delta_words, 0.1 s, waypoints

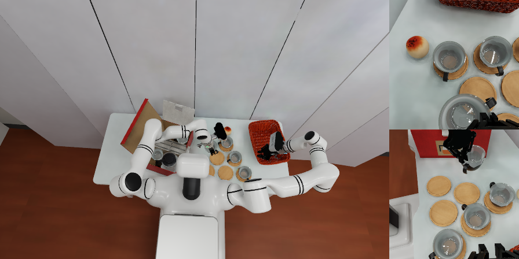R 367 1161 445, -49 86 13, 25 0 97, 17. L 112 1220 487, 24 97 8, 30 1 -95, 5. Camera 1355, 1 89 46, 100 -1 0

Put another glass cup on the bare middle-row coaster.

R right 0 tipaway 0 open 1 L right 36 down 42 near 26 tipnear 1 cw 10 close 5
